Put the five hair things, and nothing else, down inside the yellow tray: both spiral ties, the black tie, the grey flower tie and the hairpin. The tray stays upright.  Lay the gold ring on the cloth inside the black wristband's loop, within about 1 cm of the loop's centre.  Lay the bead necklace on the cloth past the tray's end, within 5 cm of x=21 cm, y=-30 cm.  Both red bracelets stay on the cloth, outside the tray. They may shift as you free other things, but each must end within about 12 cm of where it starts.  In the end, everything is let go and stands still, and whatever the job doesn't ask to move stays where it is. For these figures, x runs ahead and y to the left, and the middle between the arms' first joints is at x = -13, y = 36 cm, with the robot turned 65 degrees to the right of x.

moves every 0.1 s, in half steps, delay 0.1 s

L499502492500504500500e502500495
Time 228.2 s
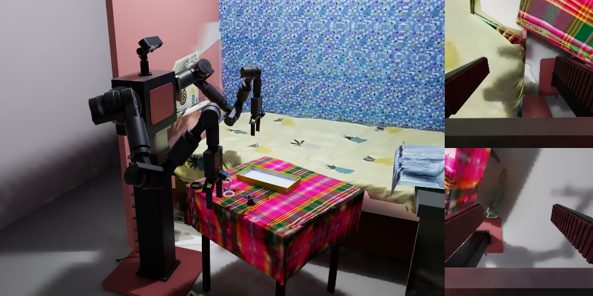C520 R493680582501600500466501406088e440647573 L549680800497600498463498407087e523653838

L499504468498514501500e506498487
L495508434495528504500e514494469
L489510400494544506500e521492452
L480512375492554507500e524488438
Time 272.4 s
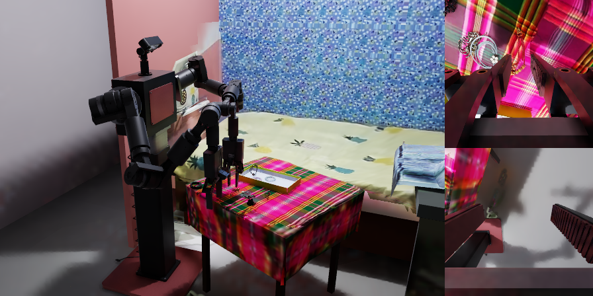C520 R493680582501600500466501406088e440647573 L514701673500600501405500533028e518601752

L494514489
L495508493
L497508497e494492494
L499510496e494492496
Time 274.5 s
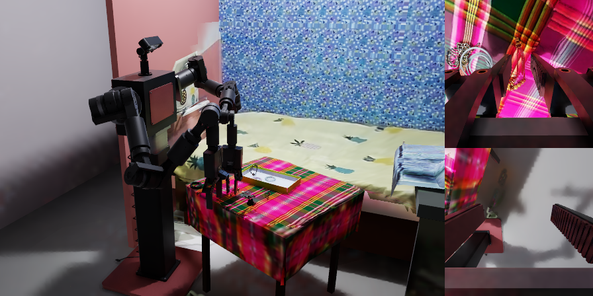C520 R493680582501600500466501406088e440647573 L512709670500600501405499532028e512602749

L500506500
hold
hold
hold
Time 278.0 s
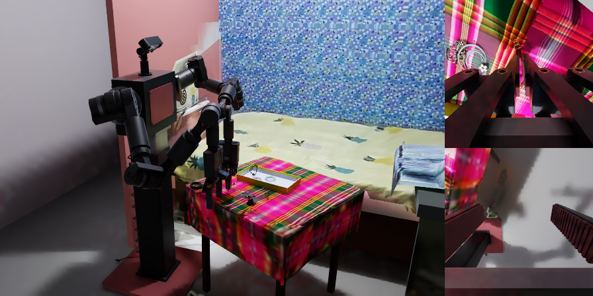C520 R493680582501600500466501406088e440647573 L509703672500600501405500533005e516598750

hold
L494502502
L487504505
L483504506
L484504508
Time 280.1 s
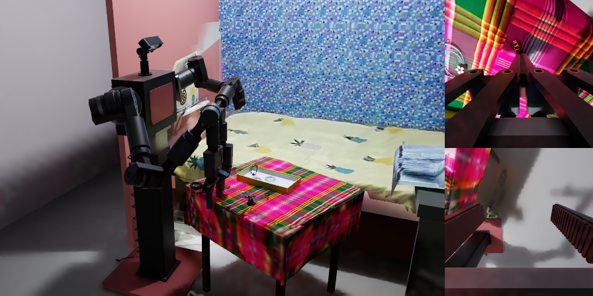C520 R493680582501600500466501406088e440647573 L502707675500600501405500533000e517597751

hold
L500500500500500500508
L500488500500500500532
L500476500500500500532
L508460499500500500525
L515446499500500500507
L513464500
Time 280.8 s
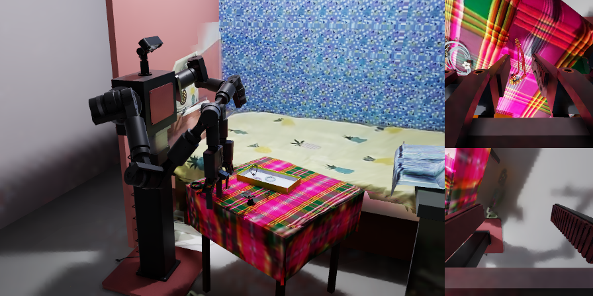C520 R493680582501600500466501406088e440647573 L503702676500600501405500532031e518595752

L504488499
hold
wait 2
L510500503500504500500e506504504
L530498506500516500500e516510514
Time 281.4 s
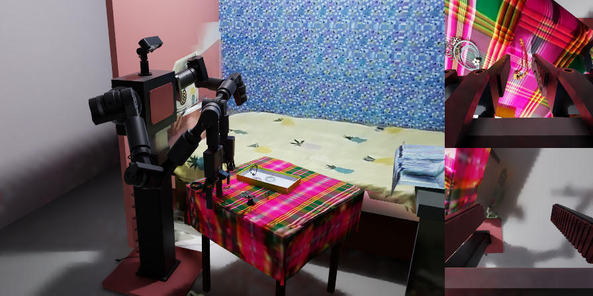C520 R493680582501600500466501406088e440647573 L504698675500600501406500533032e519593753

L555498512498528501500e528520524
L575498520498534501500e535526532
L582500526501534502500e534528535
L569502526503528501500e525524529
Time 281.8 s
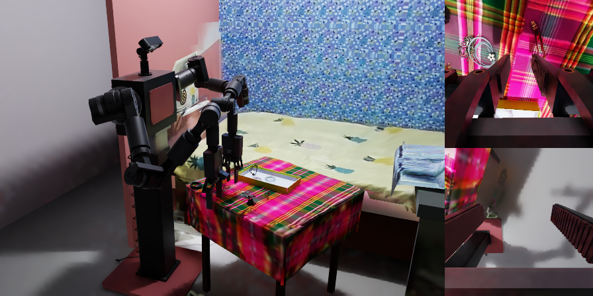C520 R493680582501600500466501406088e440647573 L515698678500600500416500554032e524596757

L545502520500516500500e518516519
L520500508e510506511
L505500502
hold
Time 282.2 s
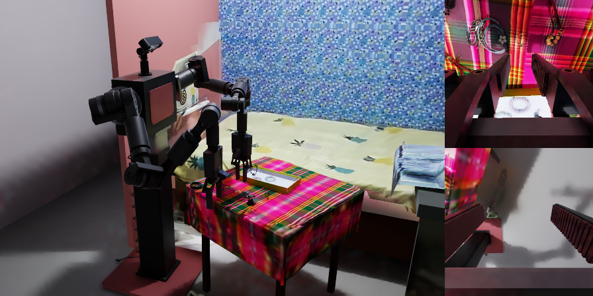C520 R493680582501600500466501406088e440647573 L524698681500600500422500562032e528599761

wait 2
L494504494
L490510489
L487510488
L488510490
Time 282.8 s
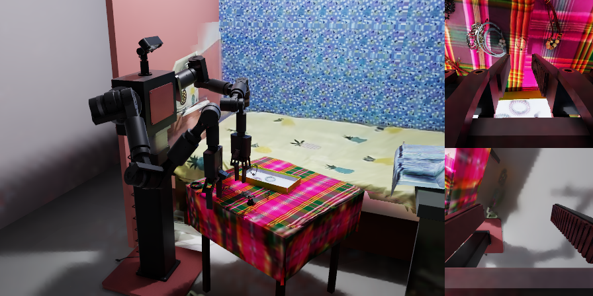C520 R493680582501600500466501406088e440647573 L522698680500600500422500563032e527600760

L488510490
L493508492
L494510494
L493512492
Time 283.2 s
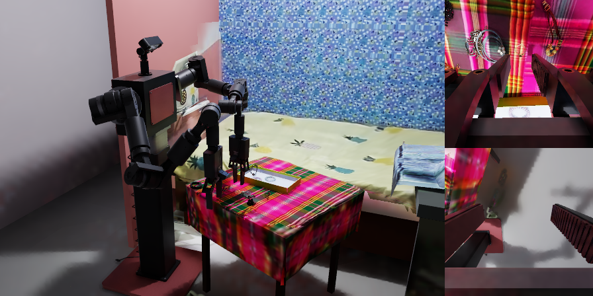C520 R493680582501600500466501406088e440647573 L521700678500600500422500563032e525601758

L491514493
L491512493
L494512496
L497512497
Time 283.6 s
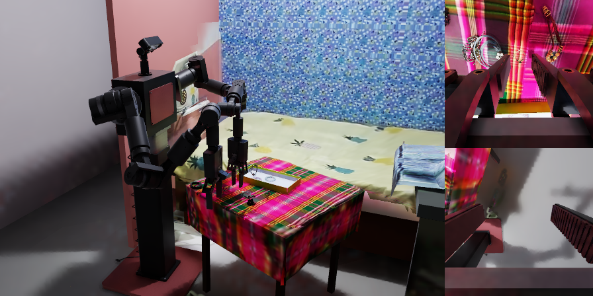C520 R493680582501600500466501406088e440647573 L519703677500600500422500563032e523602757

L499512498
L499512496
L499510498
L497506499
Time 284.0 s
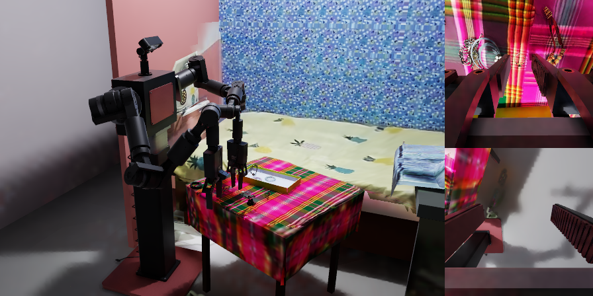C520 R493680582501600500466501406088e440647573 L518705676500600500422500563032e522603756

L498506501e494494494
L500506500e494494494
L503508501
L502506499
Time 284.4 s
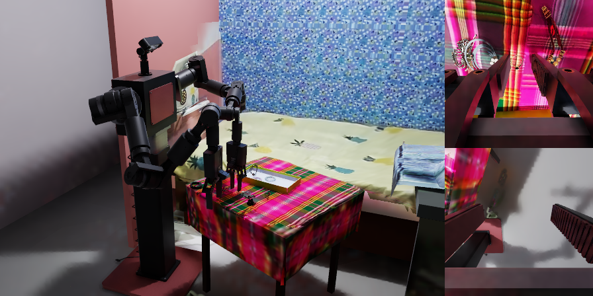C520 R493680582501600500466501406088e440647573 L517707676499600501422499563032e521603755

L500506500
L500504500
L500504500
L500506500
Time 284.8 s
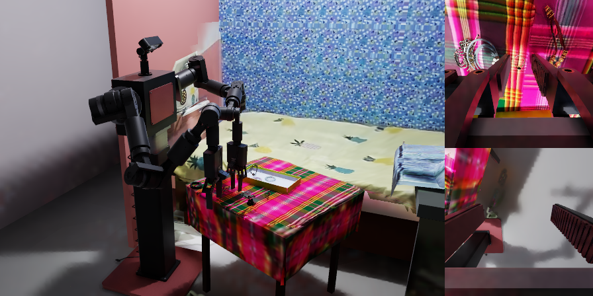C520 R493680582501600500466501406088e440647573 L518707676500600500422499562032e521603755

L500506500
L502506499
L500506500
L500504500e494494494
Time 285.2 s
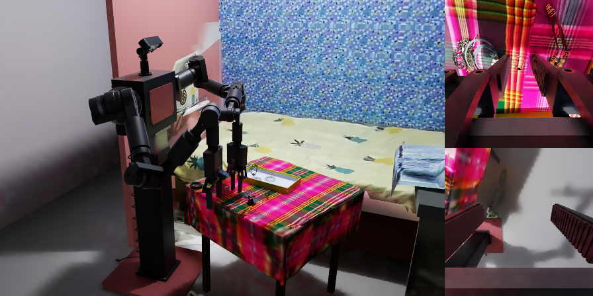C520 R493680582501600500466501406088e440647573 L518708676499600500422499563032e521604755

L500504500e494492494
L503504501
L500504500
hold
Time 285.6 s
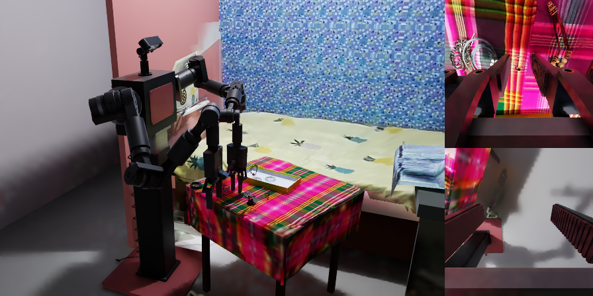C520 R493680582501600500466501406088e440647573 L518710676500600501422500563032e521603755

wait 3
L501500497500500500495
L501500497500500500495
L502500499500500500495
L500500500500500500492
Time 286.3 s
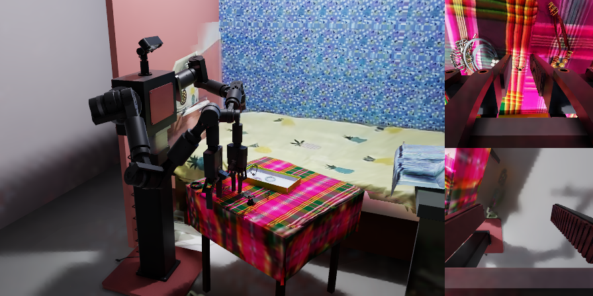C520 R493680582501600500466501406088e440647573 L518710676500600500422500563027e520603755

L500500500500500500495
L500502500500500500492
L500500500502500499492
L500500500500500500495
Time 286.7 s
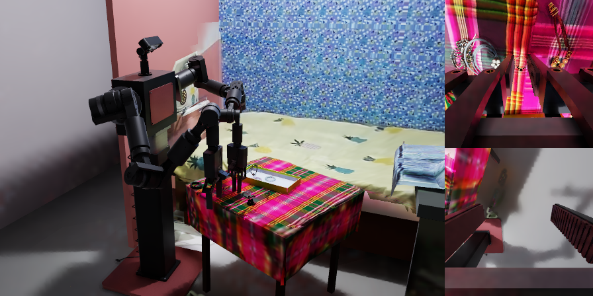C520 R493680582501600500466501406088e440647573 L518709676500600500422500563018e520603755

L500500500500500500493
L501500502500500500495
L498502501500500500495
L500500500500500500495
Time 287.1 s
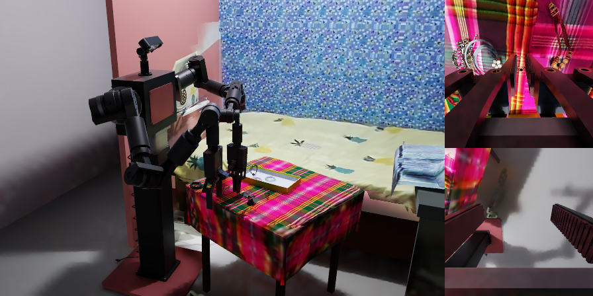C520 R493680582501600500466501406088e440647573 L518709676500600500422500563012e520603755

L500500500500500500495
L501502502500500500506
hold
hold
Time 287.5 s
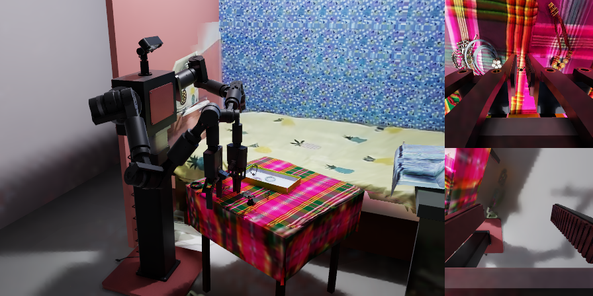C520 R493680582501600500466501406088e440647573 L518709676500600500423500563012e520603755

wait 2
L500494500500498500509
L500486500
L500470500
L500458500
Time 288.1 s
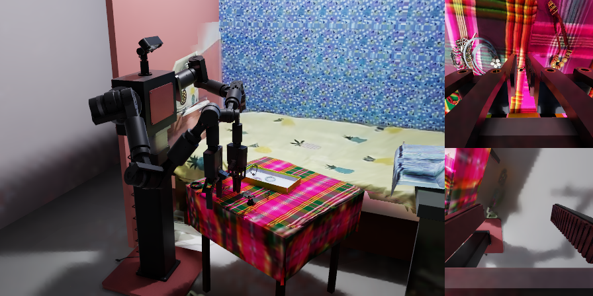C520 R493680582501600500466501406088e440647573 L518709676500600501422500563012e521603755

L492442501
L482434502
L487458500
L496486501
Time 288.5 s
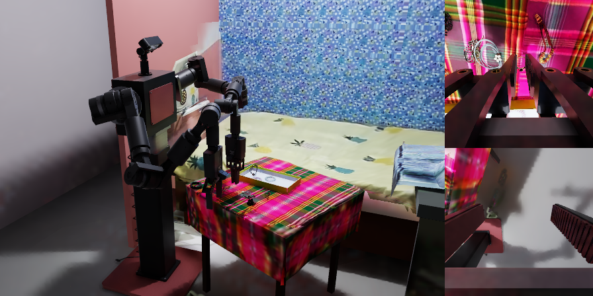C520 R493680582501600500466501406088e440647573 L516699677500600501422500562012e523597756

hold
hold
hold
hold
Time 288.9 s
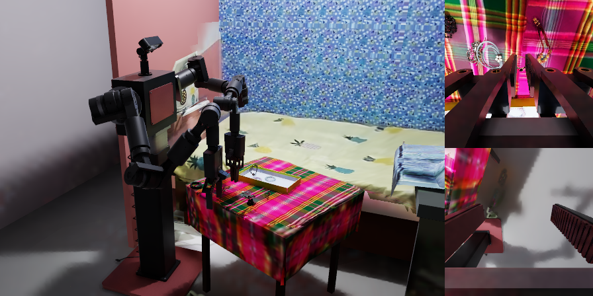C520 R493680582501600500466501406088e440647573 L516696676500600500422500563012e523596756

L484502502500510500500e496500495
L437506508502536499500e494500494
L385508518502564499500e491498493
L351510535500580500500e491496493
L346508550500582500500e494496494
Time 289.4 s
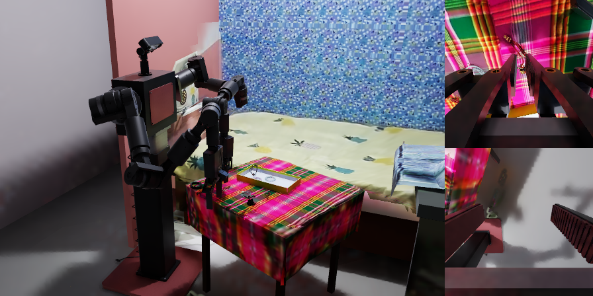C520 R493680582501600500466501406088e440647573 L499698680501600501446499584012e522596755

L369506554501572502500e494496494
L414504540499548503500e497496497
L468500516498518501500e500498500
L495500504
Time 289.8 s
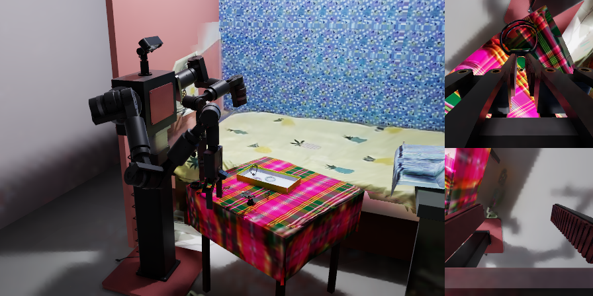C520 R493680582501600500466501406088e440647573 L476699689500600501486499599012e521595754

hold
hold
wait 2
L493502498500498500500
L484504497502496499500
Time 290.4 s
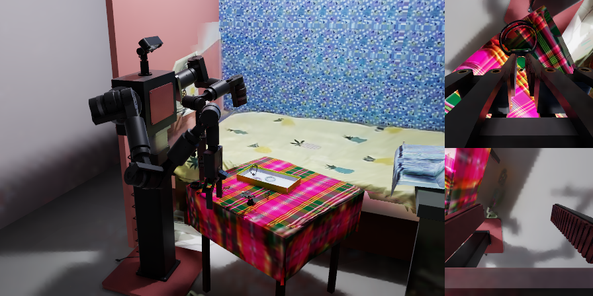C520 R493680582501600500466501406088e440647573 L476699689500600501487499599012e521595754

L482506498502496499500
L482508498500496500500
L484506497
L484508497
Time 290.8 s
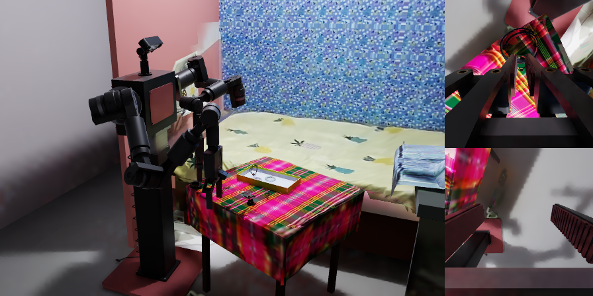C520 R493680582501600500466501406088e440647573 L473700688501600501485499599012e519595752

L486510497
L487510498
L491506499
L494508500
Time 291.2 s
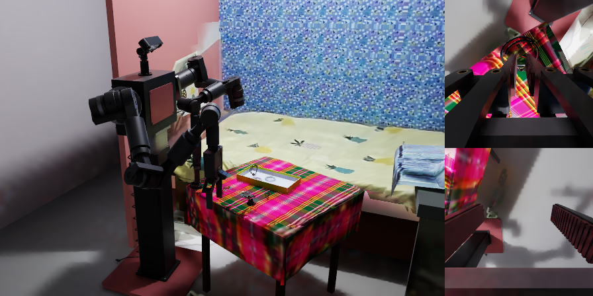C520 R493680582501600500466501406088e440647573 L470702688501600501485499599012e517596751

L496512499e494492496
L494512500e494490494
L498510501
L500508500
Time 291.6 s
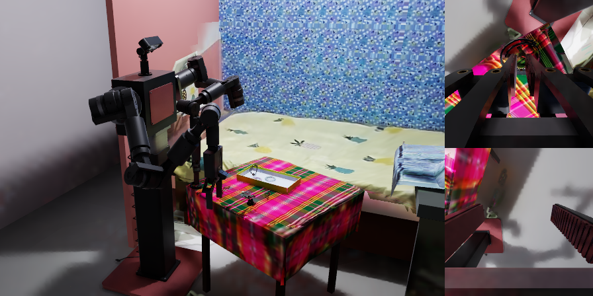C520 R493680582501600500466501406088e440647573 L470704687501600501485500599012e516595750

L500510500
L498510501
L498508501
L500506500
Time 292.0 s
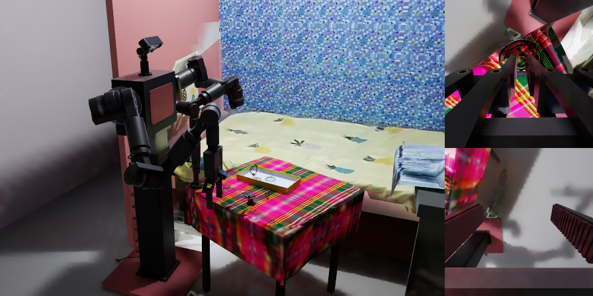C520 R493680582501600500466501406088e440647573 L469705687501600501485499599012e516596750

L500506500
L500506500
L500506500
L498506501
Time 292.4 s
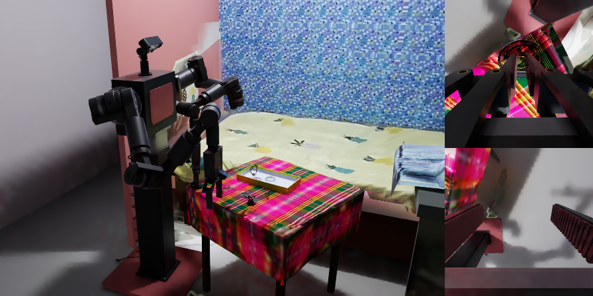C520 R493680582501600500466501406088e440647573 L469707687501600501484499599012e515596750

L498506501e497492497
L500506500e497490497
L502506499
L500504500
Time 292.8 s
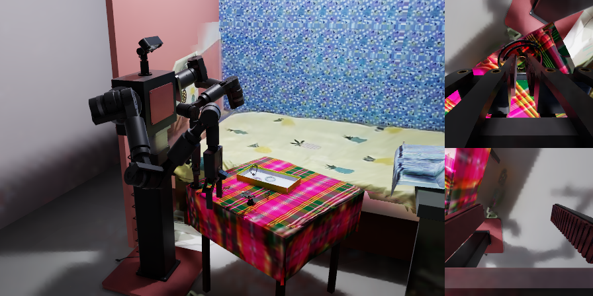C520 R493680582501600500466501406088e440647573 L469708687501600501484499599012e515596750

L498504501
L500506500
L500506500
L498504501
hold
L500500500
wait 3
L498502501500500500514
L498502501500500500513
L501502502500500500510
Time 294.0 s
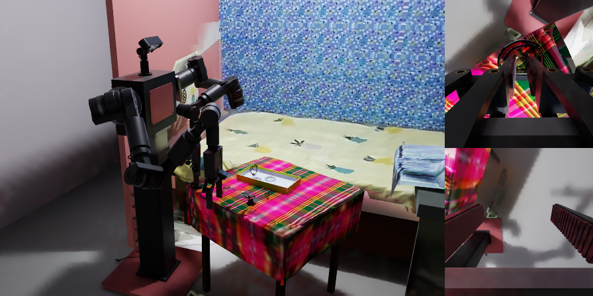C520 R493680582501600500466501406088e440647573 L469709687501600501484499599018e515596750

hold
hold
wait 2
L500488500
L500476500
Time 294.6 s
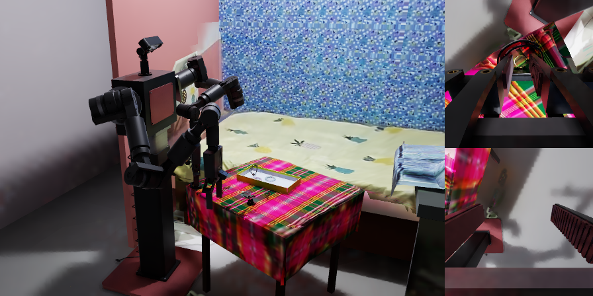C520 R493680582501600500466501406088e440647573 L469709687501600501484499599024e515596750

L500462500
L499450498
L511436496
L521428492
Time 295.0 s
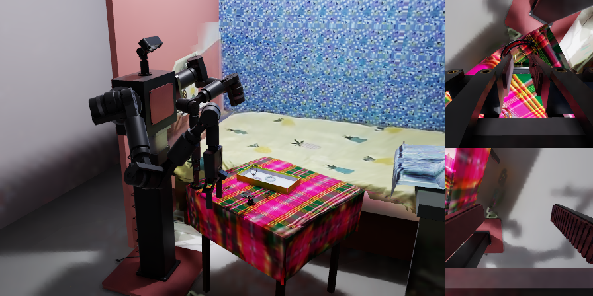C520 R493680582501600500466501406088e440647573 L469702687501600501485499599024e516593750

L515456495
L506486498
hold
hold
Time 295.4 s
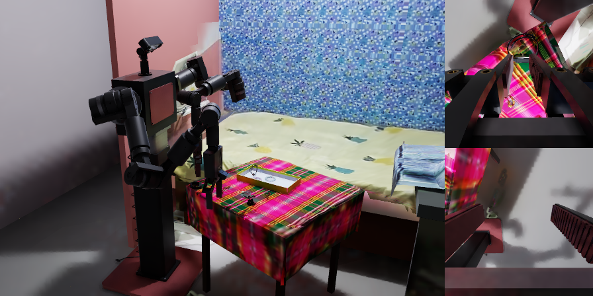C520 R493680582501600500466501406088e440647573 L472693686501600500484500599024e517588751

L508500493500498500500e500502500
L530502478500492500500e500506500
L559504464500484500500e503512503
L587504453498476501500e506518504
L614508450498470501500e508522505
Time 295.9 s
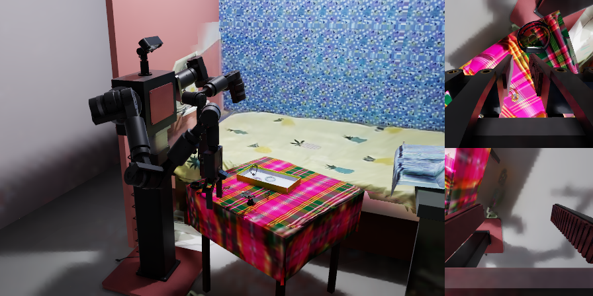C520 R493680582501600500466501406088e440647573 L480693681500600500477500597024e517589751

L633512456500466500500e506524506
L640514470500466500500e506524506
L641514485500468500500e509524507
L632514499501470502500e506524506
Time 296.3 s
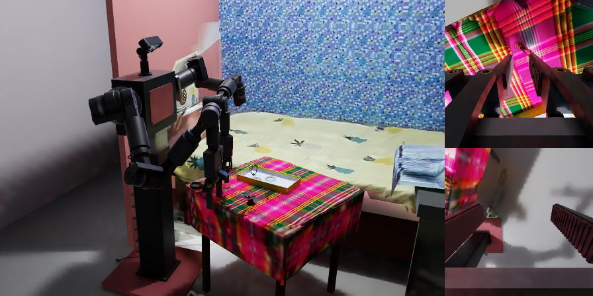C520 R493680582501600500466501406088e440647573 L504695673501600499458501591024e519593752

L614514510503472501500e505520507
L590512514502478499500e503516503
L553506511500486500500e506508504
L519502506e503504503
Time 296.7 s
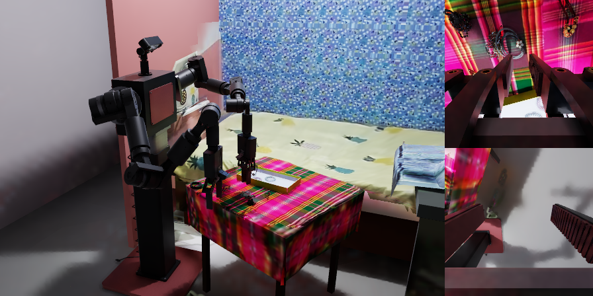C520 R493680582501600500466501406088e440647573 L529697674501600500441500581024e520597753

L504500501
hold
hold
hold
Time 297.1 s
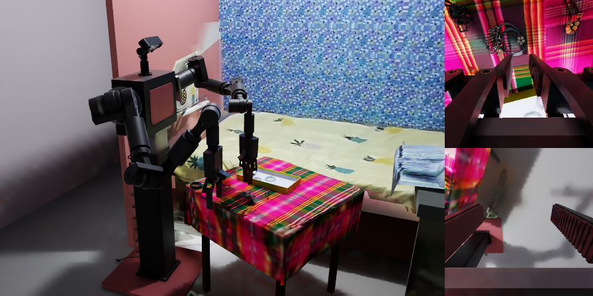C520 R493680582501600500466501406088e440647573 L531698675500600500439500579024e520598754

hold
L494504496500494500507
L488508491500486500507
L489508493500488500506
L489508493500488500500
L488510491500484500500
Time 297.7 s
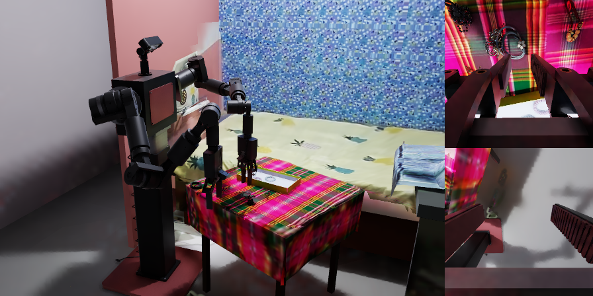C520 R493680582501600500466501406088e440647573 L529699673500600500433500574029e518599752

L491508493500488500500
L491510493
L488512491
L489512493
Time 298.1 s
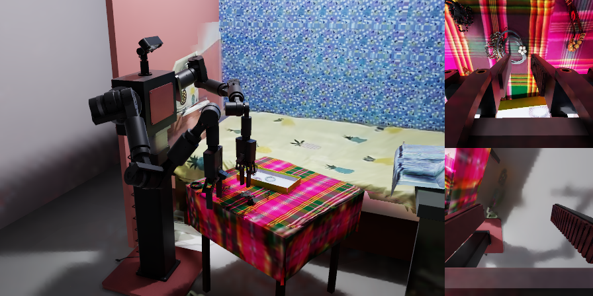C520 R493680582501600500466501406088e440647573 L528701672500600500428500570029e516600751

L492512495
L494512496
L495512498
L497512497
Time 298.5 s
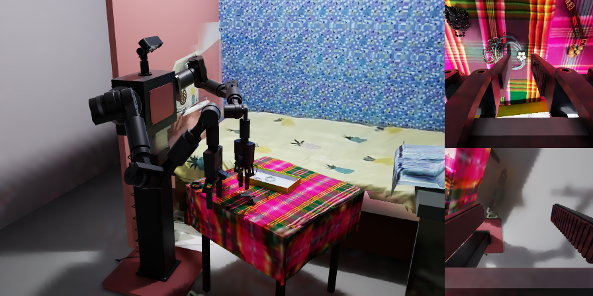C520 R493680582501600500466501406088e440647573 L526703671500600500428500569029e514601750

L497510497e491496493
L497508499e494494494
L501508502
L502506499
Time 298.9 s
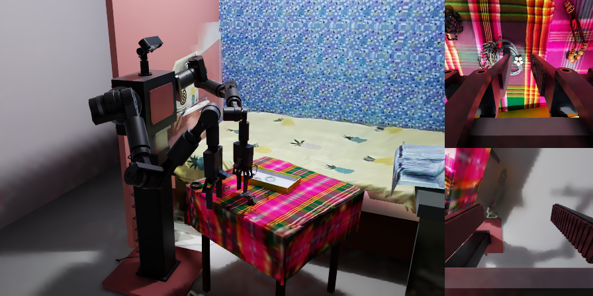C520 R493680582501600500466501406088e440647573 L525706671499600501428499569029e513602749

L499506498
L499506498
L500506500
L500506500
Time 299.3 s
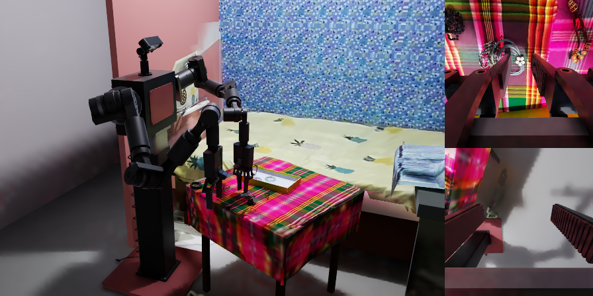C520 R493680582501600500466501406088e440647573 L525706670499600500428499569029e512602749

L500506500
L500506500
L500504500
L500504500
